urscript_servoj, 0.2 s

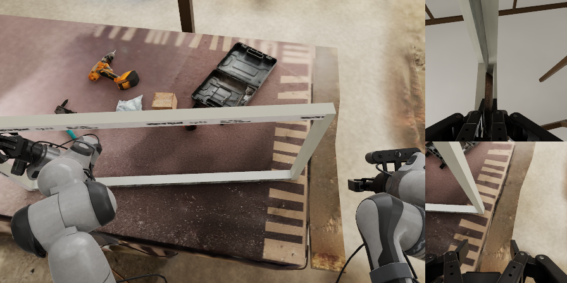R joints -8 -52 -27 -153 -10 128 -27, 344 -461 387, 45 1 -89, 0 -100 0, 67. L joints 12 44 12 -103 133 59 31, 566 678 451, 1 55 83, -100 3 -1, 12. Camera 64 -13 1193, 49 -2 -87, -7 -100 -2
servoj([-0.1396, -0.8999, -0.4753, -2.6706, -0.1763, 2.2326, -0.4644]) # right
rq_move(61) # right
servoj([0.2140, 0.7670, 0.2114, -1.8027, 2.3237, 1.0347, 0.5398]) # left
rq_move(220) # left

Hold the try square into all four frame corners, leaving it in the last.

servoj([0.2170, 0.7815, 0.2242, -1.7814, 2.3492, 1.0392, 0.5468]) # left
rq_move(255) # left
